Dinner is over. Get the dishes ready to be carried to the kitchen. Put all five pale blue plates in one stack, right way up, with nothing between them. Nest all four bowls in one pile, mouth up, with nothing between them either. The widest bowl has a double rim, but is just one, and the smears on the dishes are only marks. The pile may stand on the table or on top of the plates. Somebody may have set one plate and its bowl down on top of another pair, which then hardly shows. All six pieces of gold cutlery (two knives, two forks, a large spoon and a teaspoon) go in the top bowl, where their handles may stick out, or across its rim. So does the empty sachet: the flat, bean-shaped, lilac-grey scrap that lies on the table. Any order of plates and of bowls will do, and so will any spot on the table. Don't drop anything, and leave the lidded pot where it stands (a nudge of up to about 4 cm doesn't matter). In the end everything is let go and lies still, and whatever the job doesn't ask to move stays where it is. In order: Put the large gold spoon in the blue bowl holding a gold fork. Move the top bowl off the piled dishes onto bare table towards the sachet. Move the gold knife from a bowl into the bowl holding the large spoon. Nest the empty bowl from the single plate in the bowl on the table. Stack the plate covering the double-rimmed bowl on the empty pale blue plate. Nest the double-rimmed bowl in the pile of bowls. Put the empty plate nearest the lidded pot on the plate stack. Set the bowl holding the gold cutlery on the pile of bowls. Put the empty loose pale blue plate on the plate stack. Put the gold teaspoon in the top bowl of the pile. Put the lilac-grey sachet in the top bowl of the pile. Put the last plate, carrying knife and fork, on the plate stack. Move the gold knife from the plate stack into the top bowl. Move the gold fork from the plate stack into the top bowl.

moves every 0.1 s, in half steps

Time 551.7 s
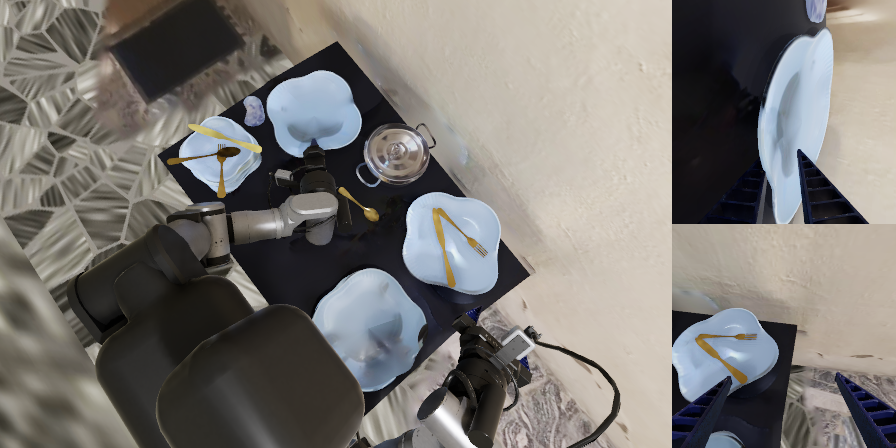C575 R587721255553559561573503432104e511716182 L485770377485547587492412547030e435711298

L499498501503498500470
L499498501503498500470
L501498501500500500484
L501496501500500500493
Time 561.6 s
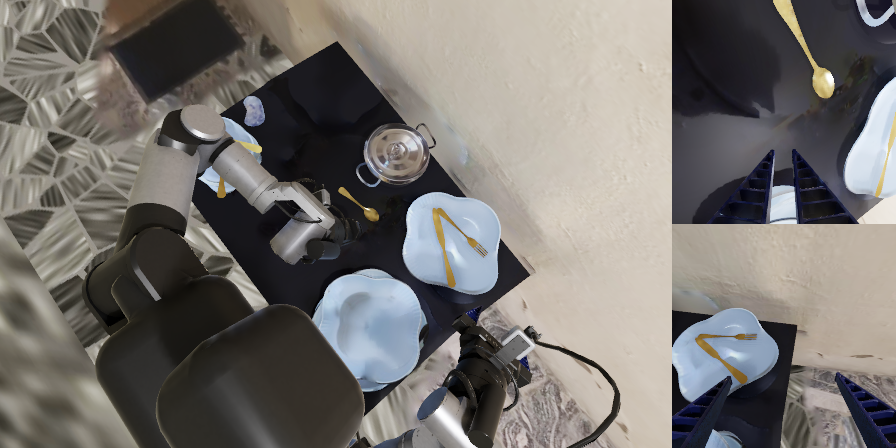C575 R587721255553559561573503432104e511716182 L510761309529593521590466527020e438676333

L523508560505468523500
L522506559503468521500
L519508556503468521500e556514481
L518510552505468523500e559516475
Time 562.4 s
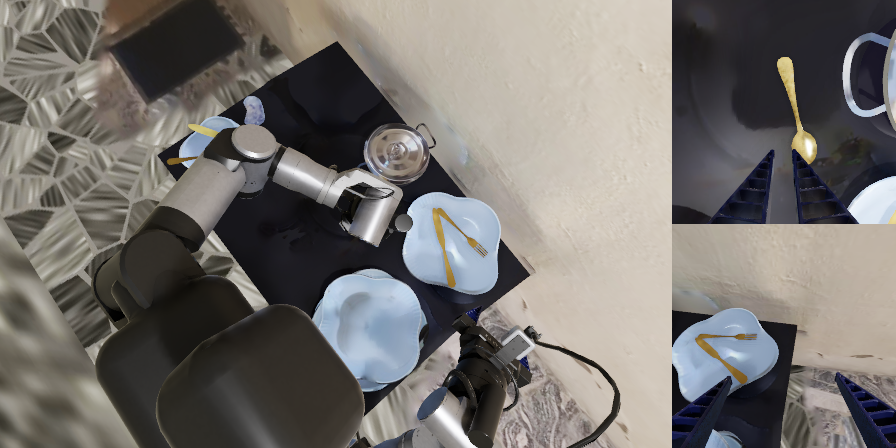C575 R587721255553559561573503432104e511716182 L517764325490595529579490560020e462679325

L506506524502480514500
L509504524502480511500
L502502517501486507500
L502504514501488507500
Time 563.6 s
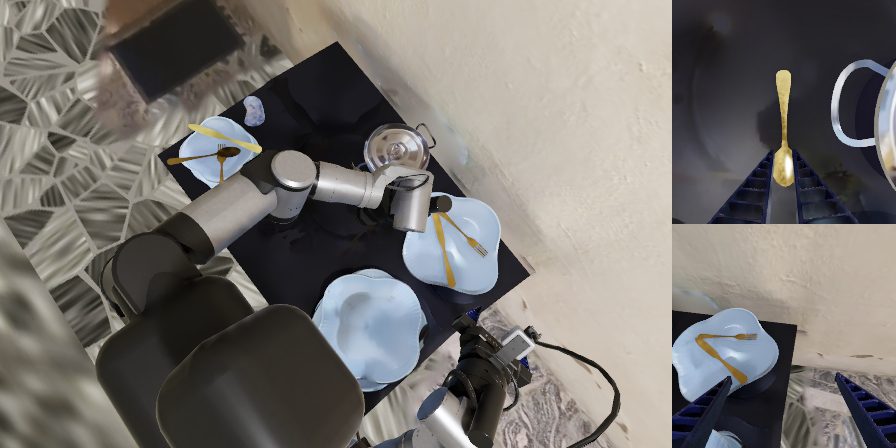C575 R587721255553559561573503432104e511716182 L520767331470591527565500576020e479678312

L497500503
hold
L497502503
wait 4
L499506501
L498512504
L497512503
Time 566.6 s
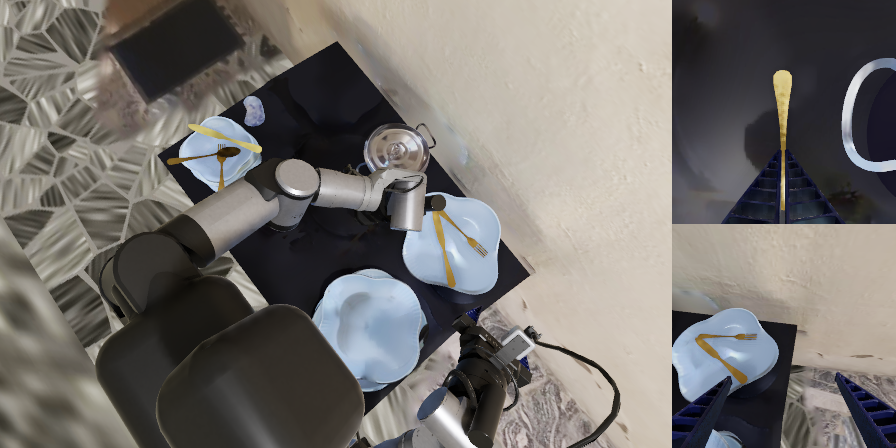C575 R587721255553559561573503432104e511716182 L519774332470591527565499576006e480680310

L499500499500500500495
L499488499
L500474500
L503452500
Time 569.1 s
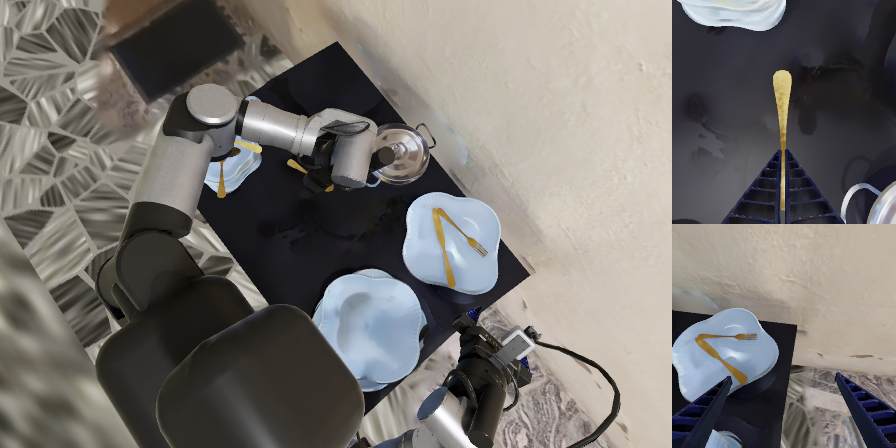C575 R587721255553559561573503432104e511716182 L485747344465592519555504583006e446662336

L441474516497494500495e450452517
L441472522500494500495
L440478518499494501495
L440484518
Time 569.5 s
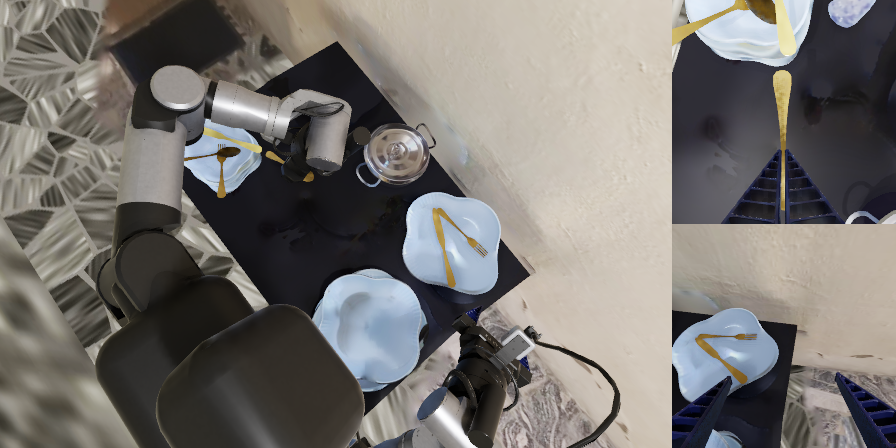C575 R587721255553559561573503432104e511716182 L473741348464592516552505585006e435654339

L438492519499494501495
L437500520499492501495
L437504520497494500495
L436502519496494501495
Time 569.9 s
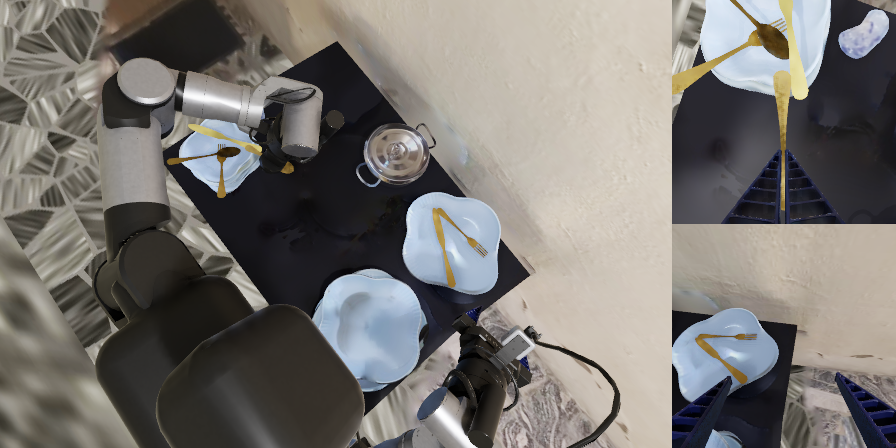C575 R587721255553559561573503432104e511716182 L460741352463592513548507588006e424649339

L434502520497494503495
L436504519499494501495
L434504517499492501495
L433504519499492501495
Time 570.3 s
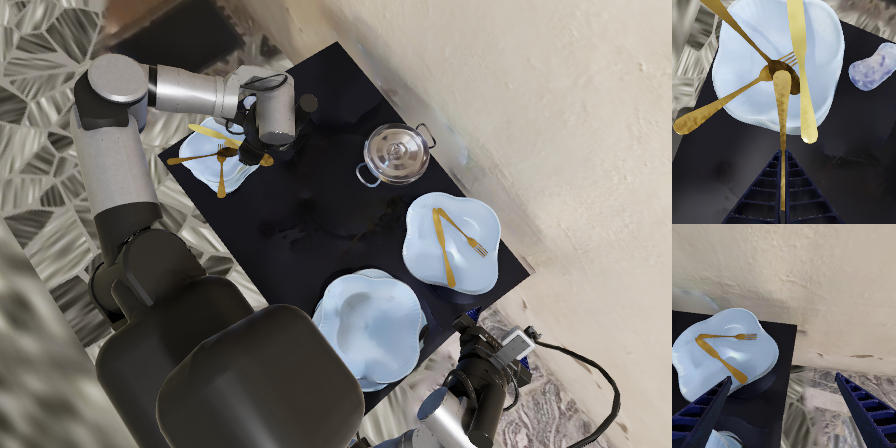C575 R587721255553559561573503432104e511716182 L447741357462592510544508590006e416645337

L431504520497494503495
L431506520496494501495
L460504513499494501495
L463506510500494503495
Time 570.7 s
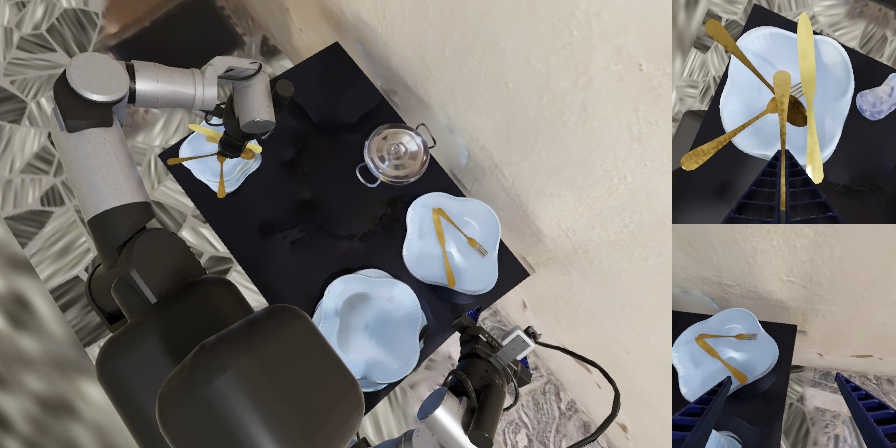C575 R587721255553559561573503432104e511716182 L437741360462592507541510591006e410641335

L461510511
L456508514499494501495
L474506508
L481512506
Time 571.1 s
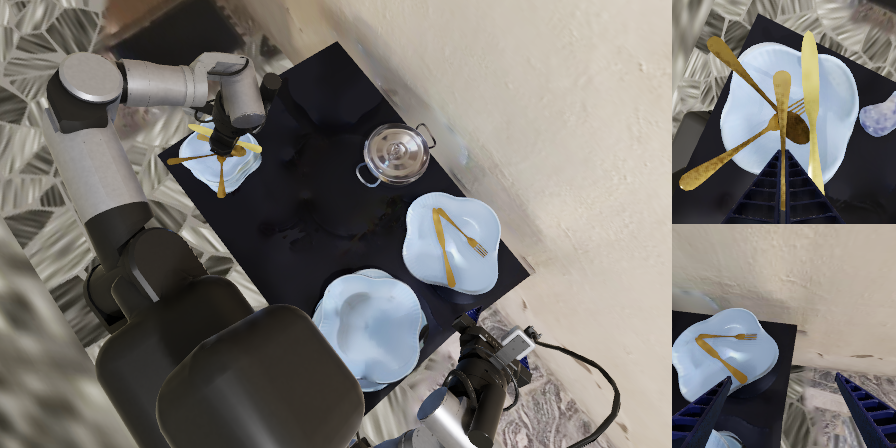C575 R587721255553559561573503432104e511716182 L431743362461592506538510592006e408640334

L484518504
L481518504
L486516502
L487514501
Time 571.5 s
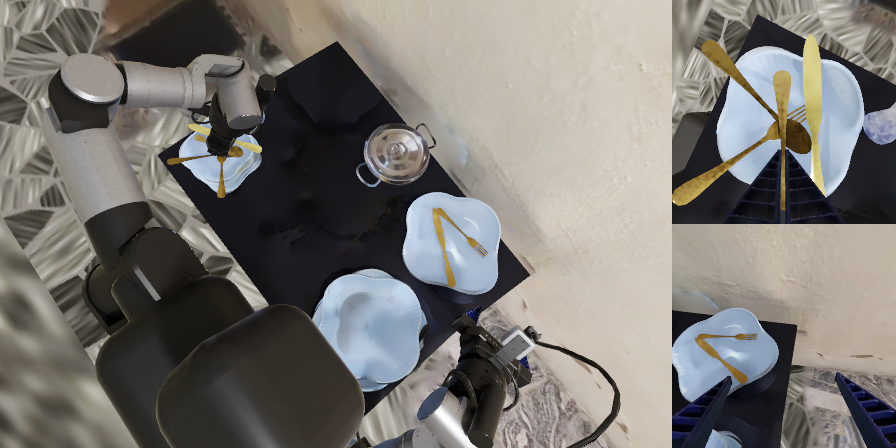C575 R587721255553559561573503432104e511716182 L428745363461592506538510592006e408641334

L489514502499498501495
L489514502
L490512501
L492508500
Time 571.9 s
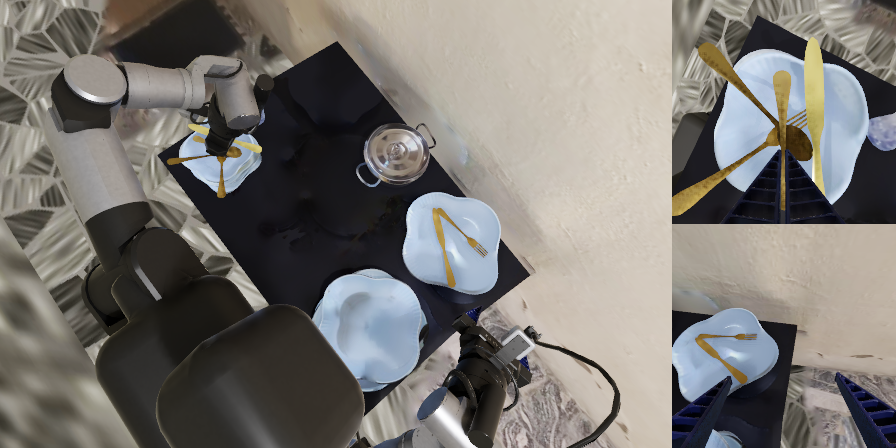C575 R587721255553559561573503432104e511716182 L427747363461592505537511592006e408642335

L494506500
L497504500
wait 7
L499510499
L499518499
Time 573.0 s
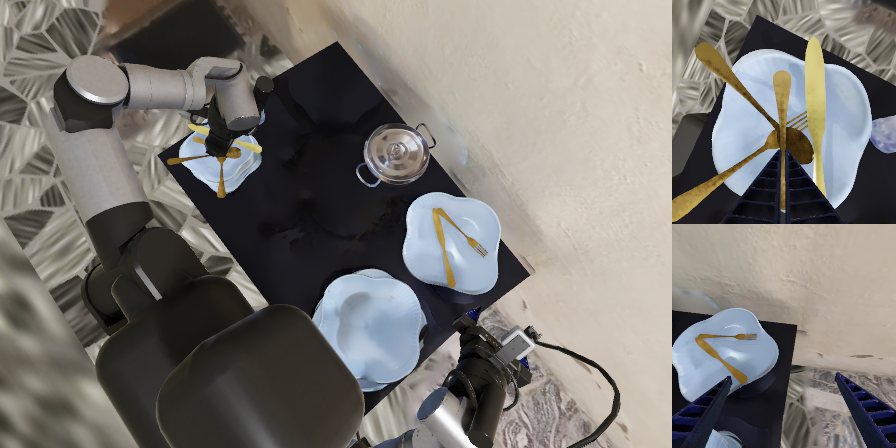C575 R587721255553559561573503432104e511716182 L426749363461592505538511592006e408643335

L497522497
L496522498
L496522498
L496520498
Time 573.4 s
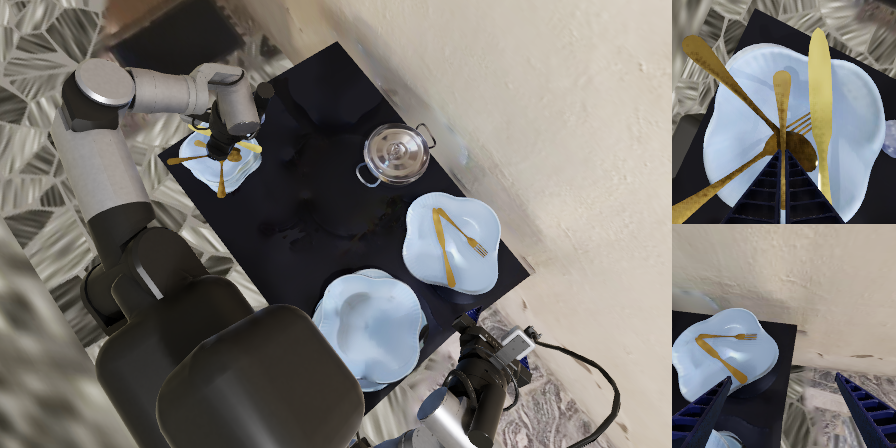C575 R587721255553559561573503432104e511716182 L426754363461592505538511592006e409645335

L499512499501498499514
L500504500501498499511
L500500500500500500507
hold
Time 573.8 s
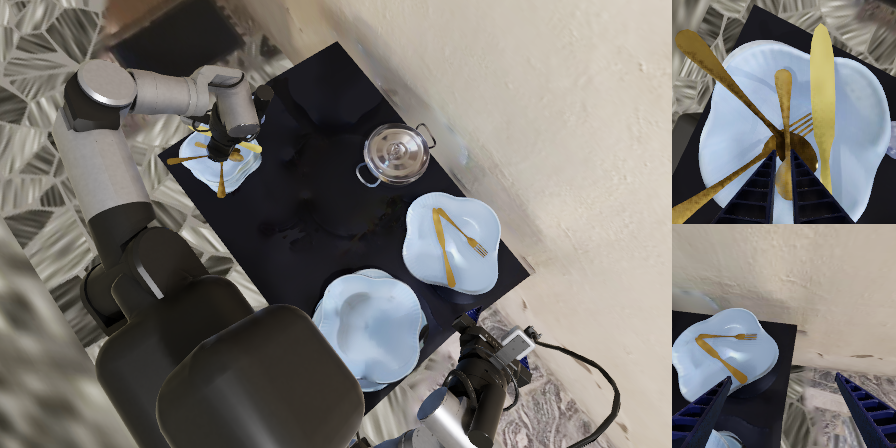C575 R587721255553559561573503432104e511716182 L426755363461592505537510592016e409645335

hold
hold
L507458505500502500500
L515418508500506500500
L526436531502520496500
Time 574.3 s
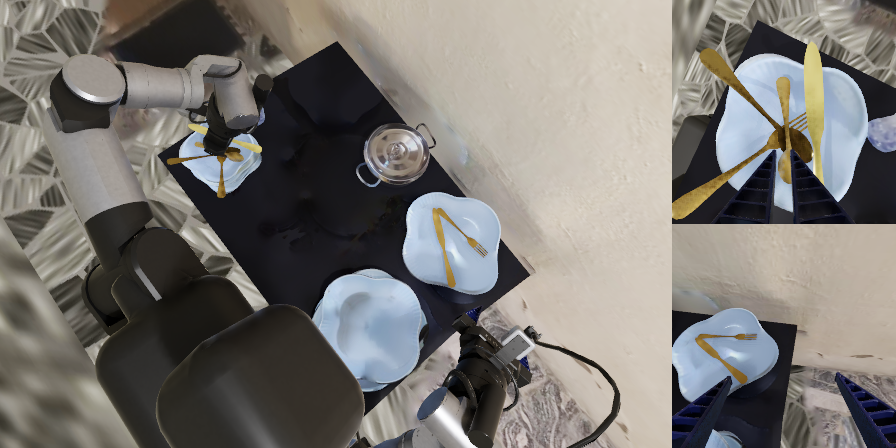C575 R587721255553559561573503432104e511716182 L427746364461592507541511590016e407641334

L524474543502532493500
L518490552502532493540
L518492554503532494540
L519494556502534496532
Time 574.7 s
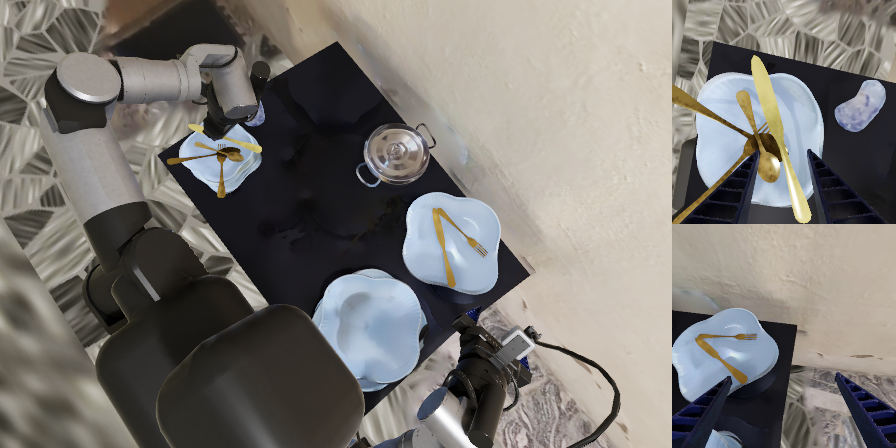C575 R587721255553559561573503432104e511716182 L430743374467593516563509577054e407640334

L521496552500534494513
L519496553503532494500
L516496553503532494500
L519500553500534494500
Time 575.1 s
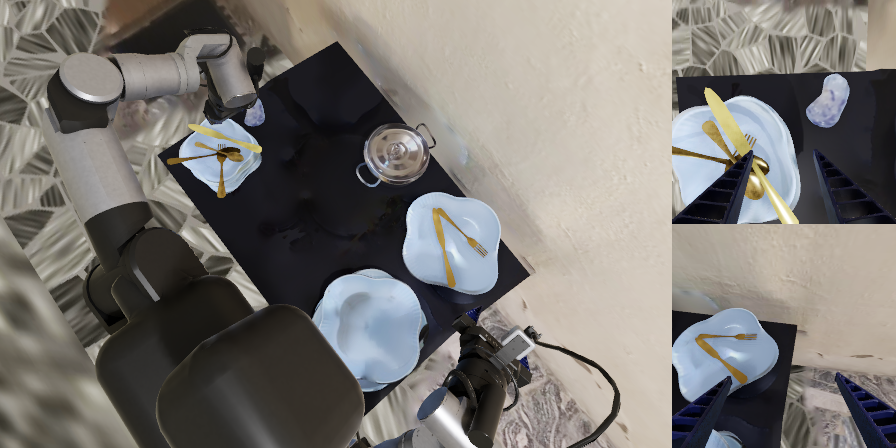C575 R587721255553559561573503432104e511716182 L433743385475594524581506558062e408641334

L519502553500532494500
L519510553502532493500
L518516554503532494500
L518524554502530496500
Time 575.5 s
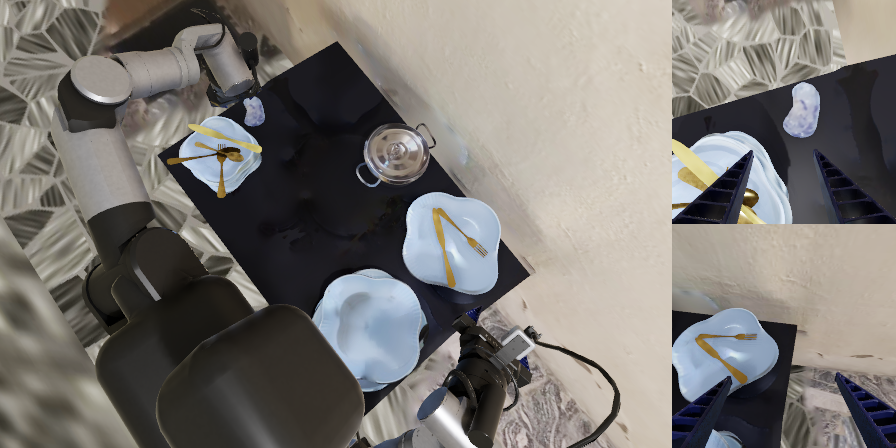C575 R587721255553559561573503432104e511716182 L437746396486594529593503535062e410644336

L519530553500530494500
L517536550502526496500
L514542544502522496500
L512546530500514497500
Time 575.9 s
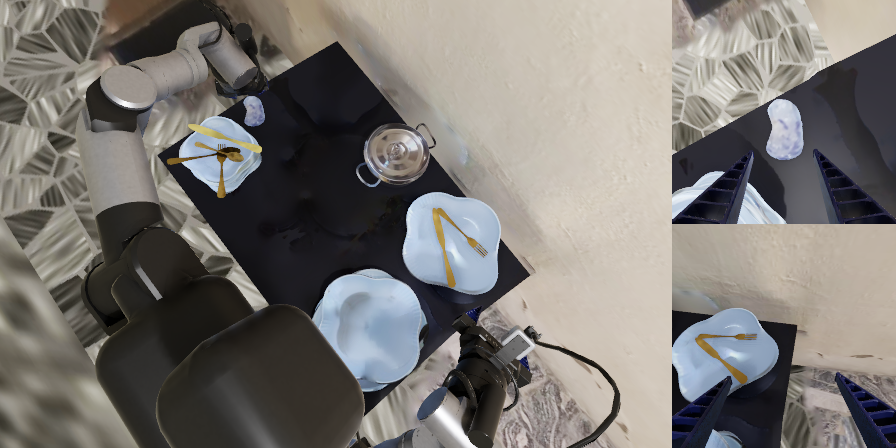C575 R587721255553559561573503432104e511716182 L441754405494595531599501516062e415653337

L504542519501504499500
L504536510501504499500e511540498
L503520506e503526497
L501516501
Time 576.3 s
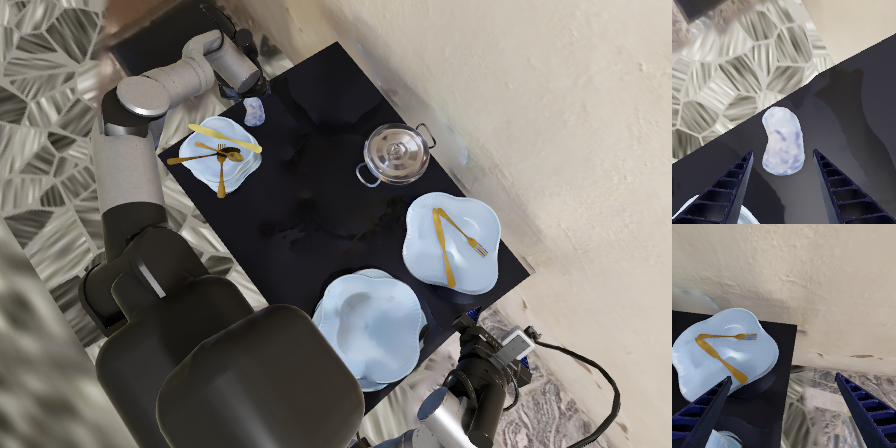C575 R587721255553559561573503432104e511716182 L441760407495595532599500514062e418660337

L503518503
L501520501
L499516501
L500514500
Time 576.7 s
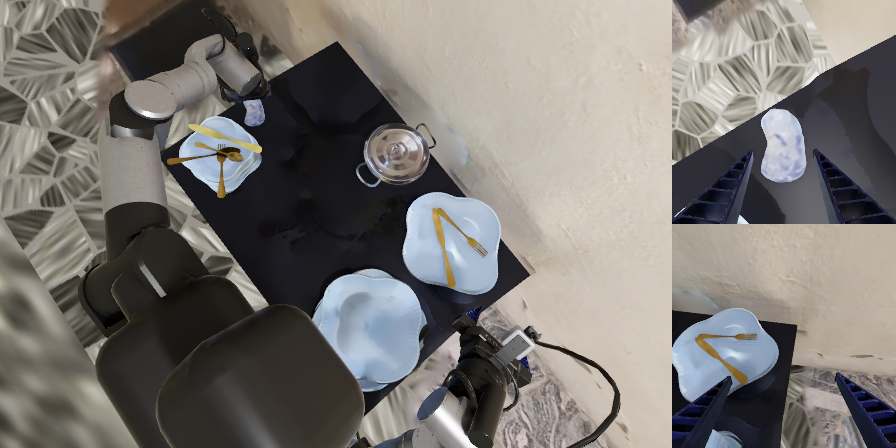C575 R587721255553559561573503432104e511716182 L441764407495595532599500514062e420663337

L503514500
L503514500
L501512501
L500506500
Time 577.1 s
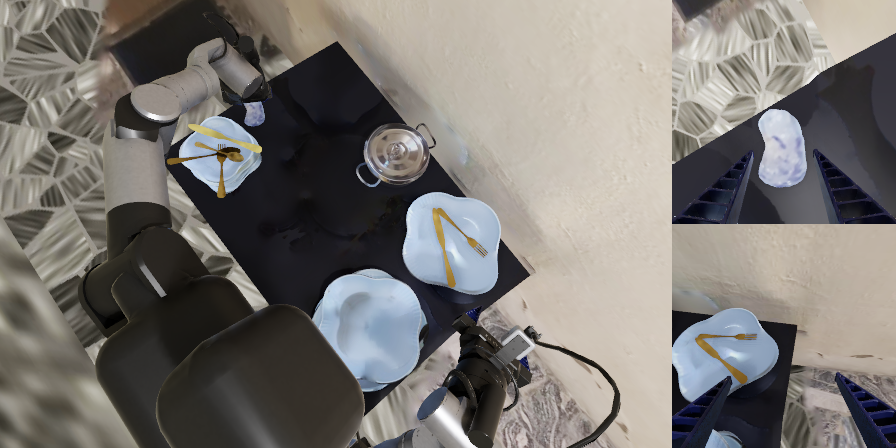C575 R587721255553559561573503432104e511716182 L441766407495595532599500514062e421665336

hold
hold
hold
L501506501
L501512501
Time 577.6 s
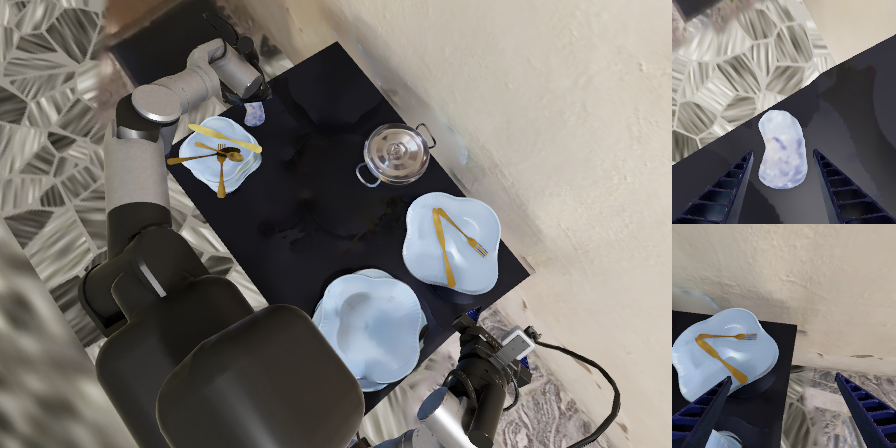C575 R587721255553559561573503432104e511716182 L441767407495595532599500514062e421665336

L503512500
L501510501
L503512503
L504510502
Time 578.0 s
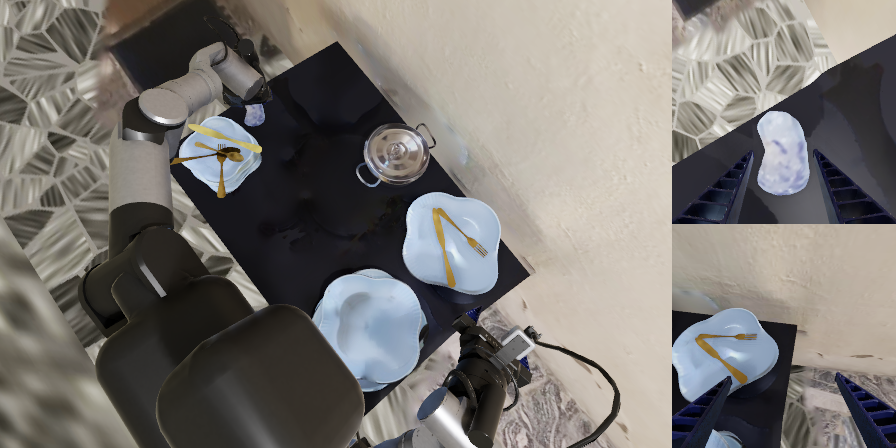C575 R587721255553559561573503432104e511716182 L441770408495595532599501514062e423668336

L504510502
L504512502
L504512502
L504508502
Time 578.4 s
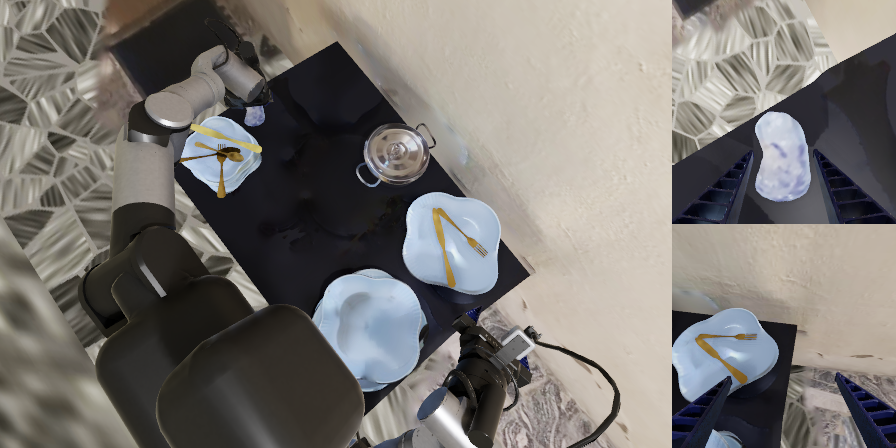C575 R587721255553559561573503432104e511716182 L441772408495595532599501514062e425670335

L504506502
L504508502
L504508502
L504508502
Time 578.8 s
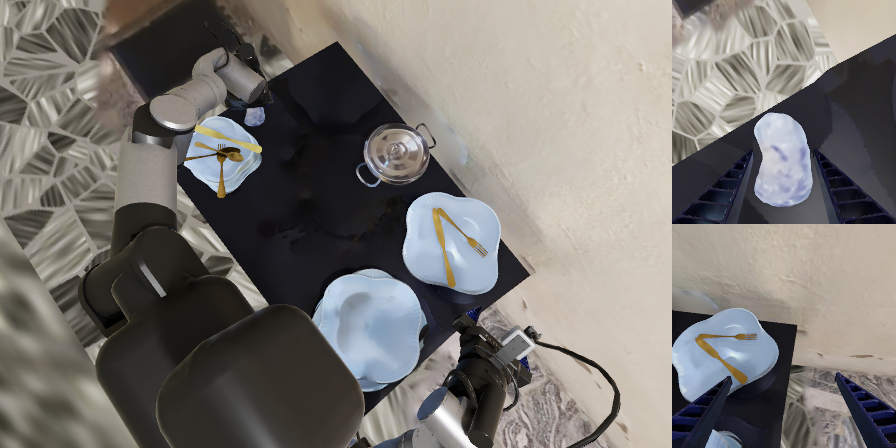C575 R587721255553559561573503432104e511716182 L441774408495595532599501514062e426672335

L504506502
L506508500
L500500500
L500500500
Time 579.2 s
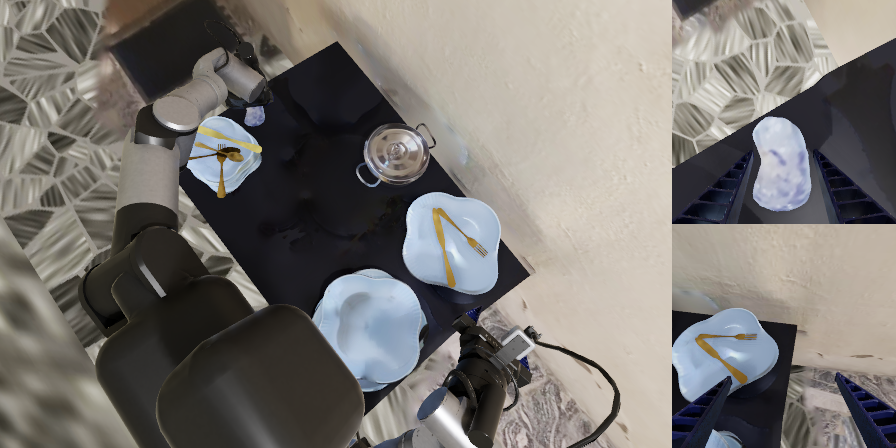C575 R587721255553559561573503432104e511716182 L441774409495594533599500514062e427672335

hold
hold
hold
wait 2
L503504500
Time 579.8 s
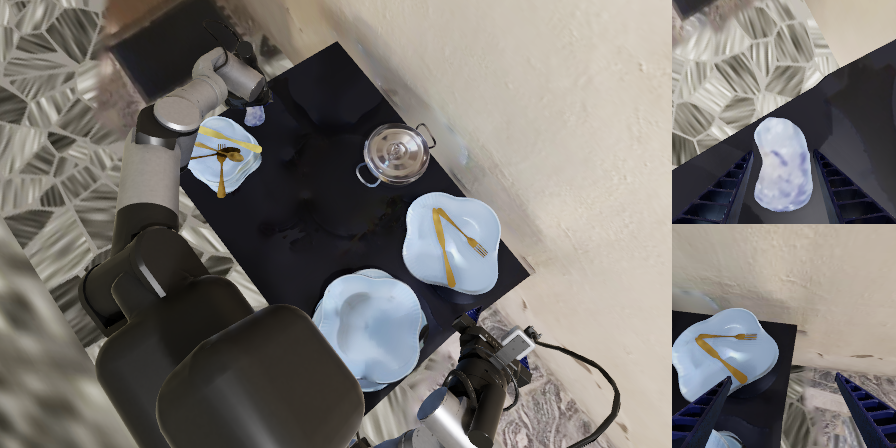C575 R587721255553559561573503432104e511716182 L441774409495594532599500514062e427673335

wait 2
L500502497
L500502497
L500502497
L500502497
L500502497
L500502497
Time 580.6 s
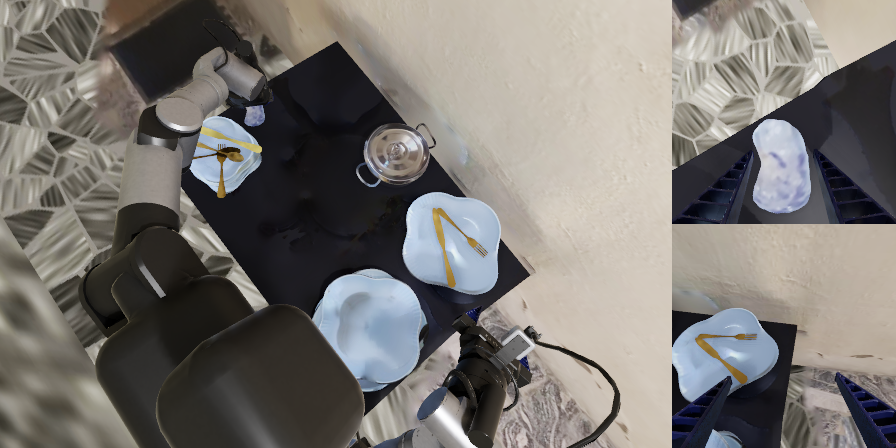C575 R587721255553559561573503432104e511716182 L441774409495594532599500514062e428673335

L500502497500500500482
L500502497500500500482
L497502497501500501490
L497502497501500501494
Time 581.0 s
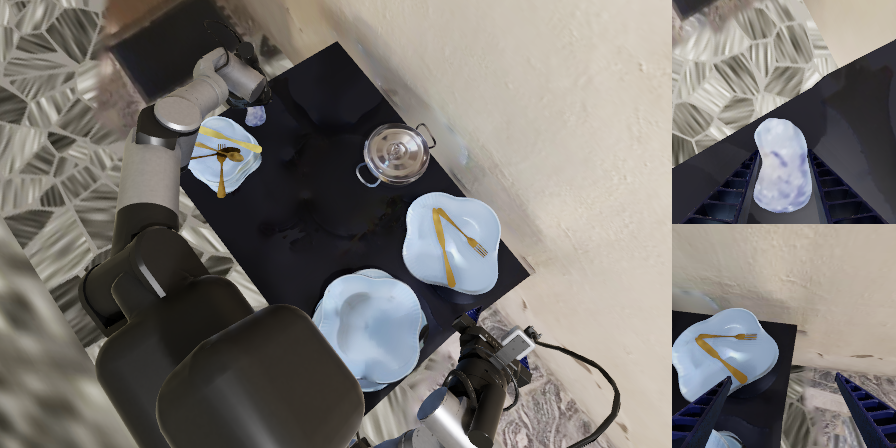C575 R587721255553559561573503432104e511716182 L441774409495594533599500514050e427673335

L497502497500502500495
L496502498500500500495
L496502498499498501505
L497502500
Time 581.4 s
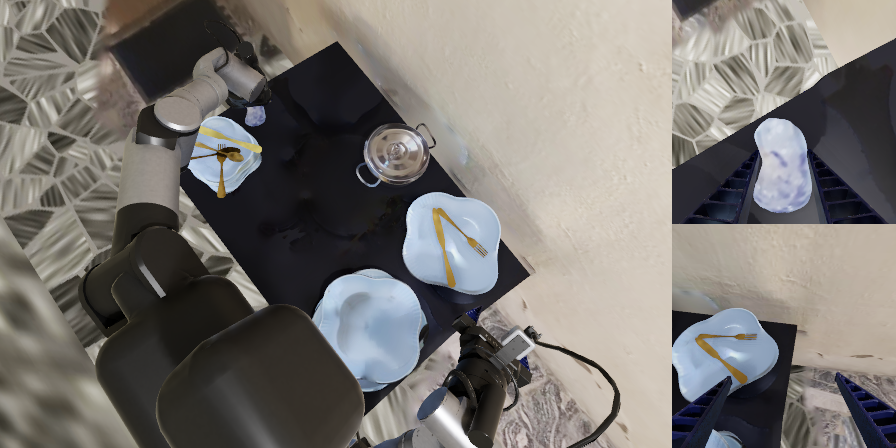C575 R587721255553559561573503432104e511716182 L441774409495594533599500514049e427673335

hold
hold
L499502496
L499502496
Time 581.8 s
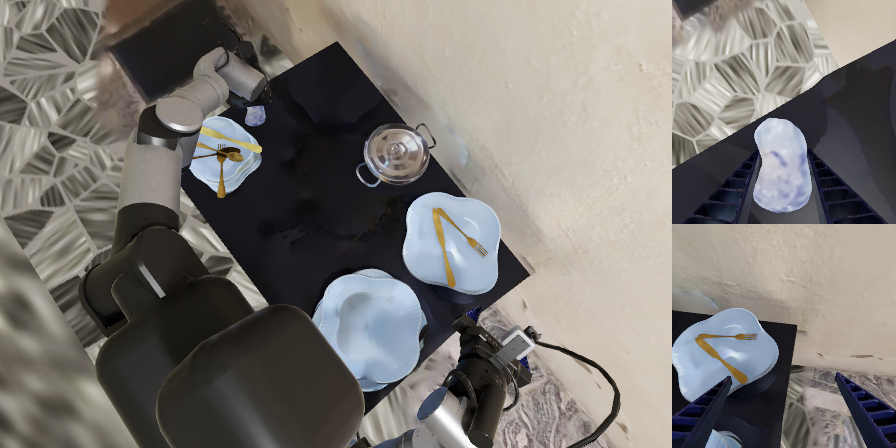C575 R587721255553559561573503432104e511716182 L441774409495594533599500514049e428673335

L499502499
hold
hold
L497502497
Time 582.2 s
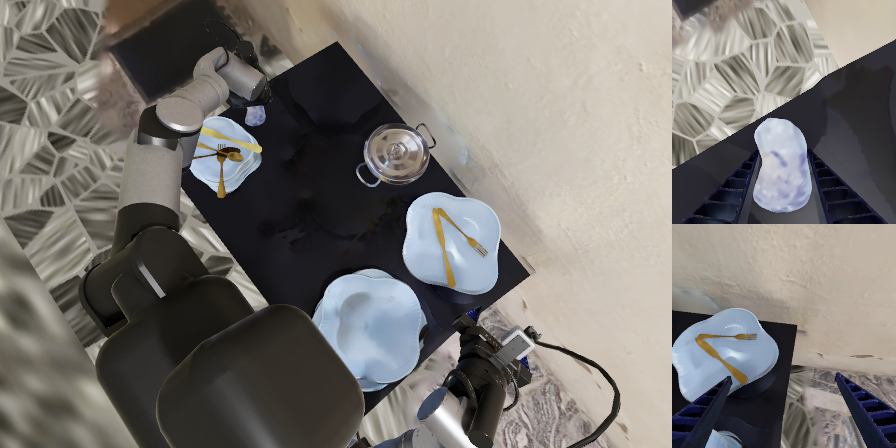C575 R587721255553559561573503432104e511716182 L441774409495594533599500514049e428672335

L497502497
L497490497
L499476499500500500500
L499454501
L497440500
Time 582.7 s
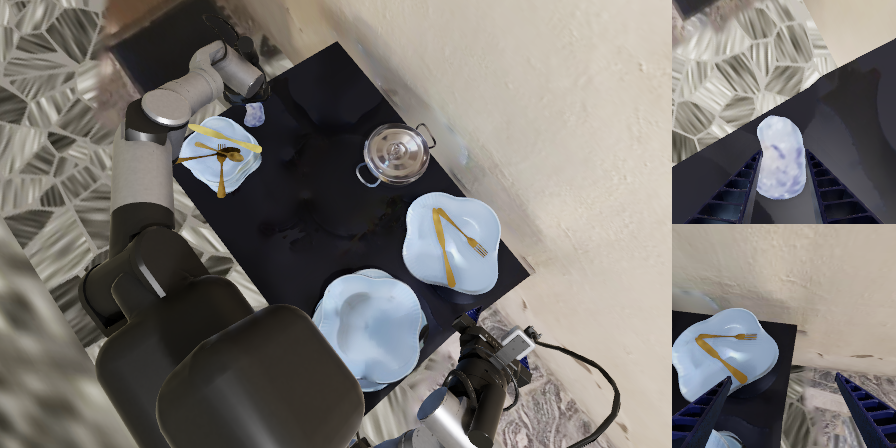C575 R587721255553559561573503432104e511716182 L441767409495595532599500515045e424668336

L499460501
L500500500
L500500500
L499494501
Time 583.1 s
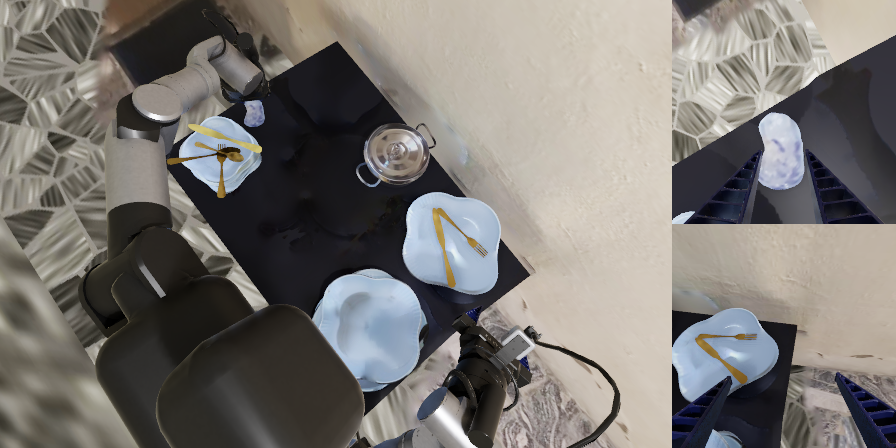C575 R587721255553559561573503432104e511716182 L441765408496595532599500514045e421665336

L496492504
L499496501
L499496501
L497496503
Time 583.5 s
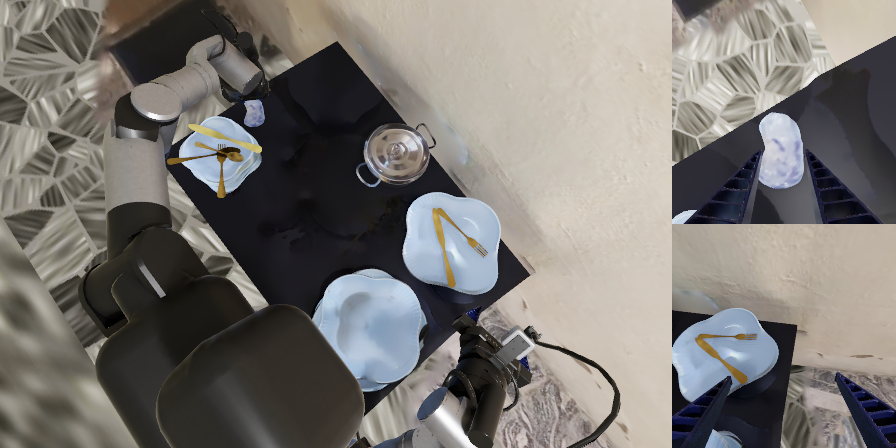C575 R587721255553559561573503432104e511716182 L441765408496595532599500514045e421664337

L496496504
L497498503
hold
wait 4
L501506499500500500517
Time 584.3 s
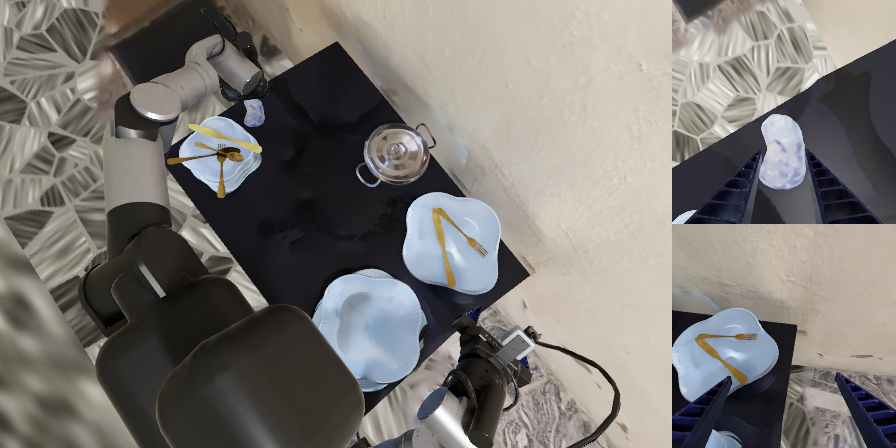C575 R587721255553559561573503432104e511716182 L441765409495594532599500514048e421664337

L501512499499498499517
L502512496499498499509
L502512496
L502514496
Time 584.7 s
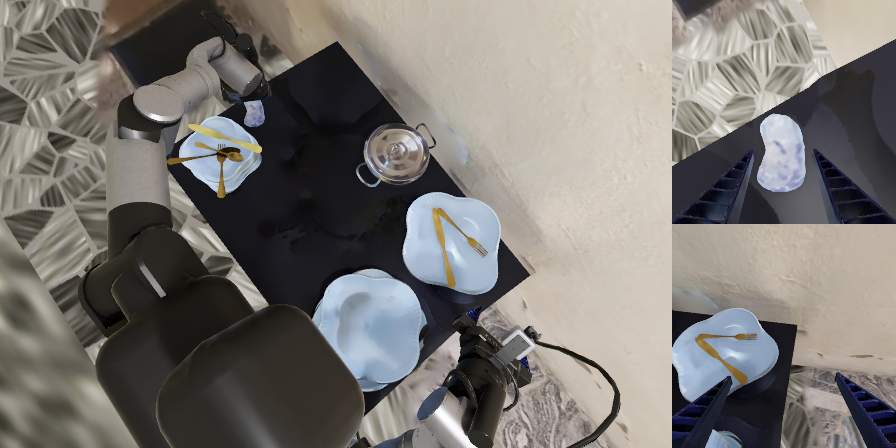C575 R587721255553559561573503432104e511716182 L441767408495595532599500515061e422666336

L502514496500498500500
L500514497
L500516497497498500500
L499514496
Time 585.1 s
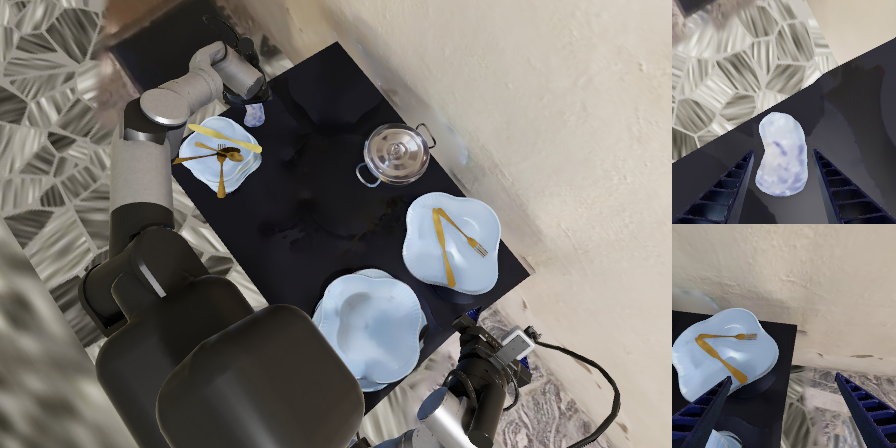C575 R587721255553559561573503432104e511716182 L441769408495595531599500516061e423668336

L501510499
L504512499501498499500
L506512497
L502510496
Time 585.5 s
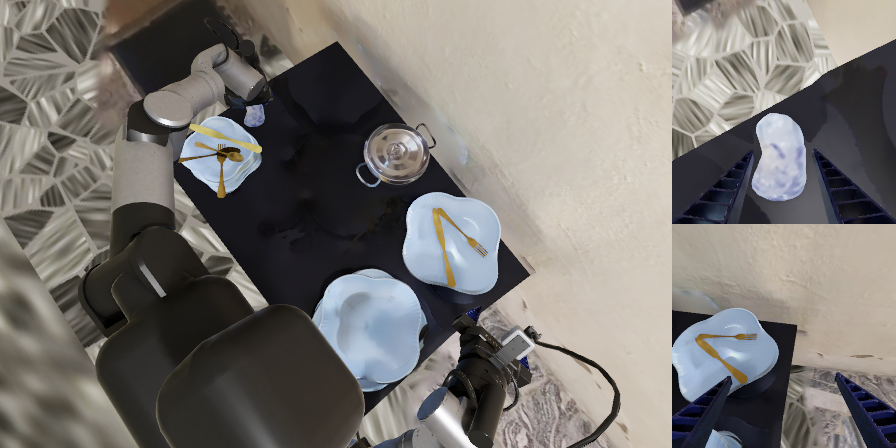C575 R587721255553559561573503432104e511716182 L442771408495595532599499517061e424669336

L500510497
L497510497
L499510499
L500510497
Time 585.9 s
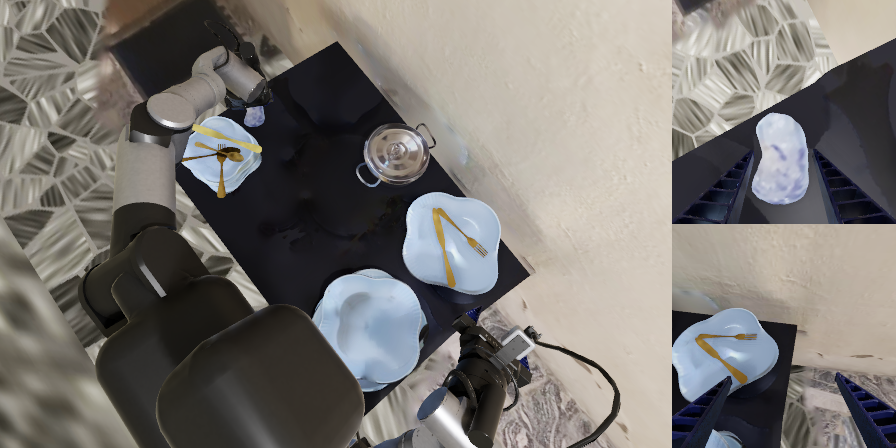C575 R587721255553559561573503432104e511716182 L441773407495595532599500517061e425671335

L501510499
L501510499
L501508499
L503508500
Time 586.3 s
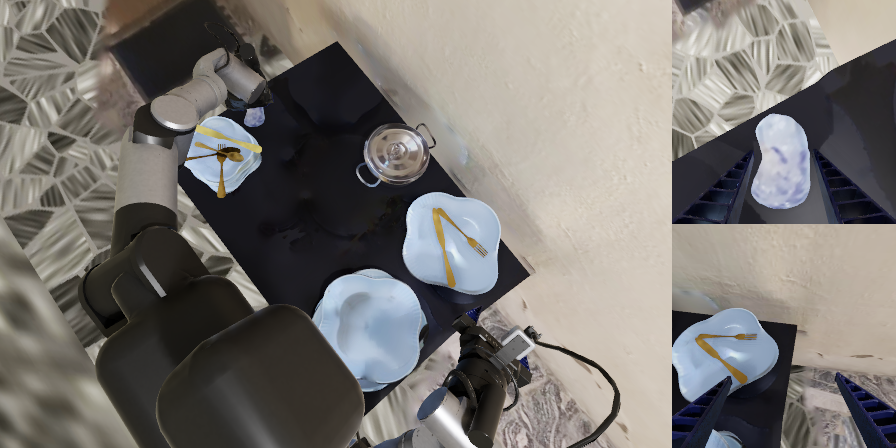C575 R587721255553559561573503432104e511716182 L441774408495595532599500517061e426672335

L503506497
L500500500
L500500500500500500500
hold
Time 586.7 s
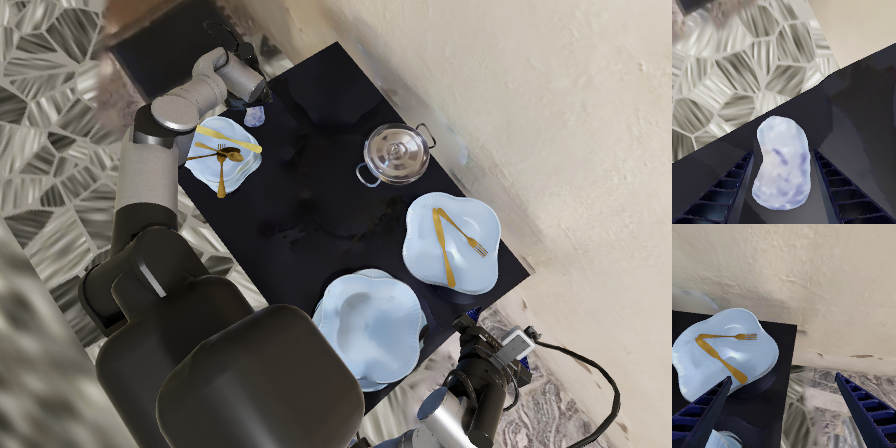C575 R587721255553559561573503432104e511716182 L441773408495594532598500517061e426672335

hold
hold
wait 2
L500504500
L500508500
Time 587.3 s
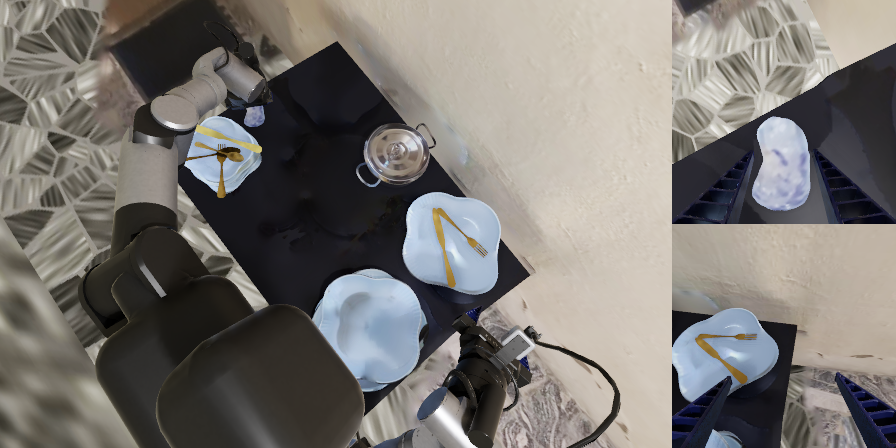C575 R587721255553559561573503432104e511716182 L441774408494594533599500517061e426672335

L501508499
L501504499
L503504497
L503504497
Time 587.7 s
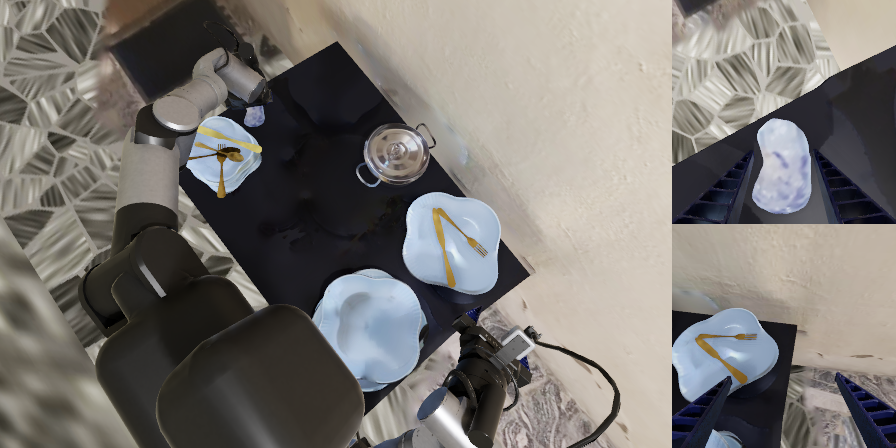C575 R587721255553559561573503432104e511716182 L440774409494594533598500517061e427672335

L503504497
L504504496
L503504494
L503504494
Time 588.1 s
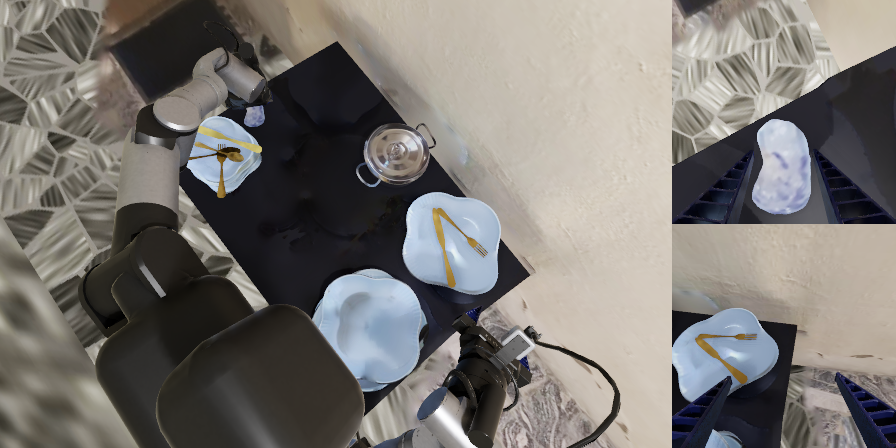C575 R587721255553559561573503432104e511716182 L440774409494594533598500517061e427672335

L503504494
L502504496
L502504496
L502504496499500499485
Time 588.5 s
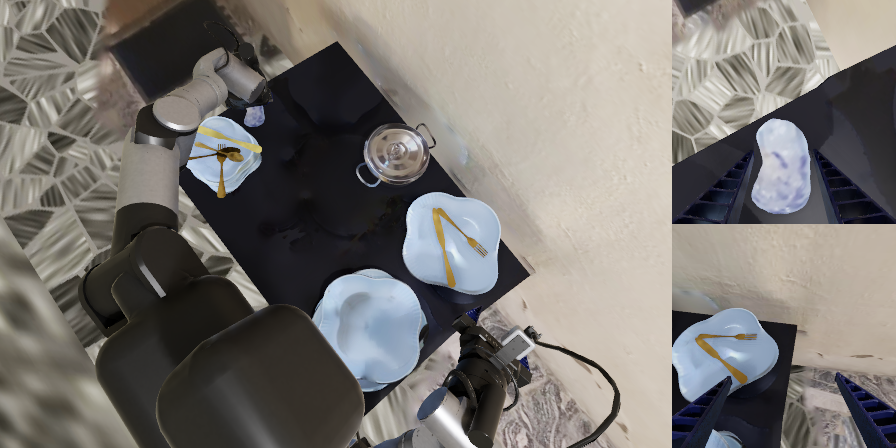C575 R587721255553559561573503432104e511716182 L441774409494594533599500517058e427672335

L503504494499500499485
L503502494500500500491
L503502494
L502504496
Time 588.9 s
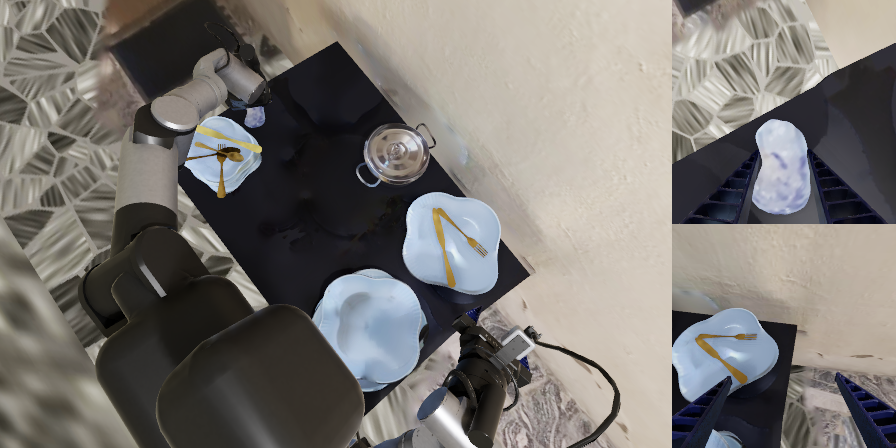C575 R587721255553559561573503432104e511716182 L441774408495594533599499517049e426672335

L500504497
L500504497497500500507
L500504497
hold
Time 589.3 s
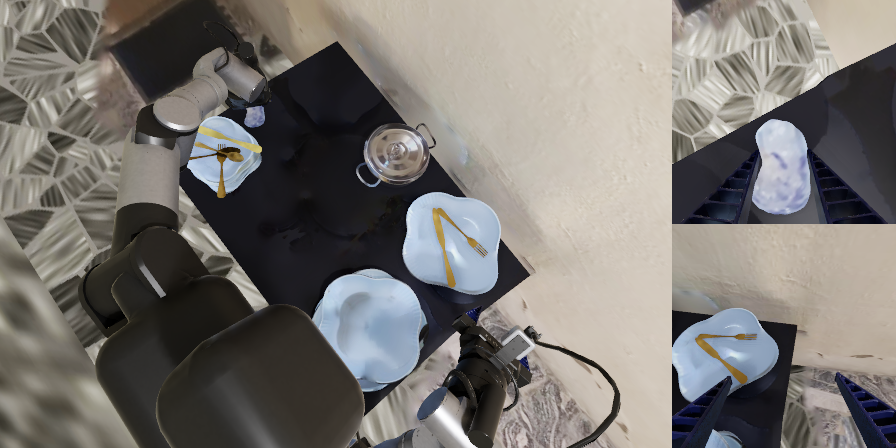C575 R587721255553559561573503432104e511716182 L441774409495594532599500517049e427672335

L500502497
L500502497
L500502497
L499502496
L499502496
hold
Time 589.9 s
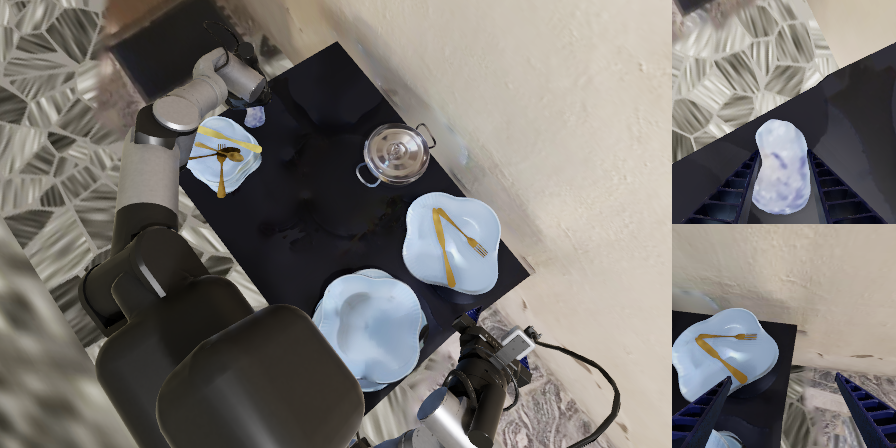C575 R587721255553559561573503432104e511716182 L441774408495595532599499517049e427672335

hold
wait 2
L499502499500500503500
hold
hold
